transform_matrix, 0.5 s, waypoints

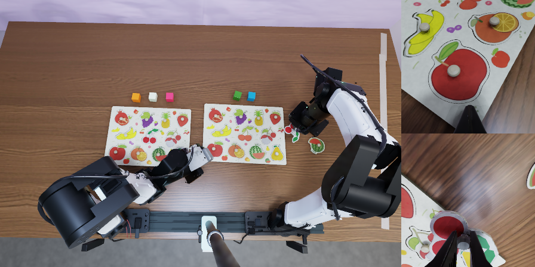R 304 -331 64, -2 0 -100, -69 -73 2, 11. L 204 -21 18, 42 -70 -58, -86 -51 0, 0. Camera 60 0 795, 29 -1 -96, 1 -100 1
right matrix: 0.726 -0.688 -0.023 0.304 -0.688 -0.726 0.001 -0.331 -0.017 0.015 -1.000 0.064; gripper: 0.011
left matrix: 0.293 -0.861 0.416 0.204 -0.503 -0.508 -0.699 -0.021 0.813 -0.005 -0.582 0.018; gripper: 0.000

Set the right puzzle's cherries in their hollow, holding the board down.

right matrix: 0.928 0.371 0.005 0.301 0.371 -0.928 0.000 -0.247 0.004 0.002 -1.000 0.070; gripper: 0.004
left matrix: 0.339 -0.856 0.389 0.197 -0.548 -0.516 -0.658 -0.011 0.765 0.010 -0.644 0.001
